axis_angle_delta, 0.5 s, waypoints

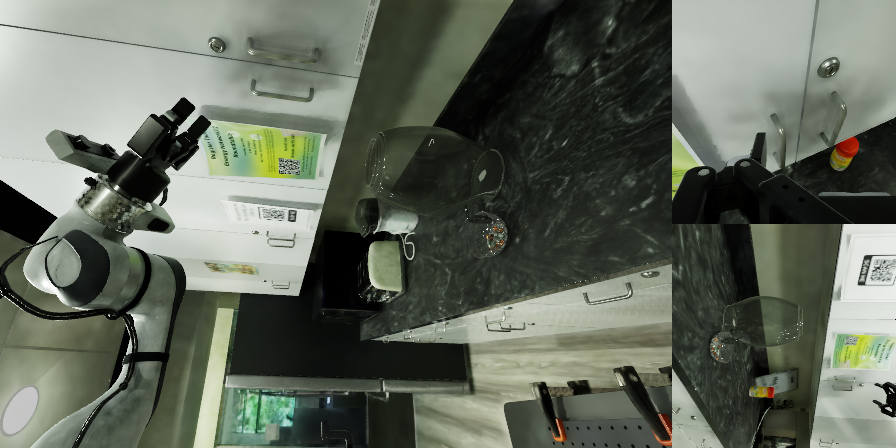R 562 -233 712, 67 -47 -58, -57 -82 0, 88. Camera 131 -597 552, 54 83 -13, 0 -16 -99

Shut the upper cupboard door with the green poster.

done
